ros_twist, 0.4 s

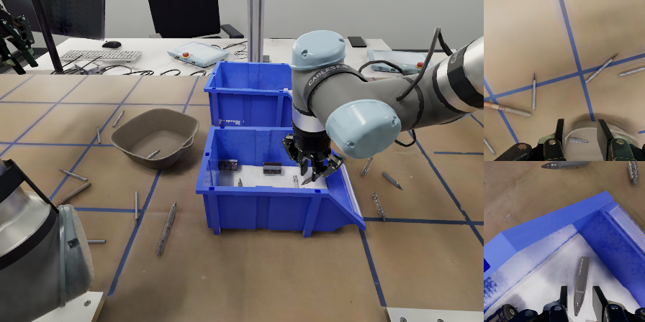R 394 -144 61, 17 -13 -98, -64 -77 -1, 27. L 530 522 254, 0 -23 -97, 97 -26 6, 34. Camera -68 -18 508, 74 5 -67, 5 -100 -2

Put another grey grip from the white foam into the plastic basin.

right_twist: {linear: {x: 0.000, y: -0.001, z: -0.004}, angular: {x: 0.00, y: 0.02, z: -0.02}}
right_gripper: {position: 0.000}
left_twist: {linear: {x: 0.000, y: 0.000, z: 0.000}, angular: {x: 0.00, y: 0.00, z: 0.00}}
left_gripper: {position: 0.033}
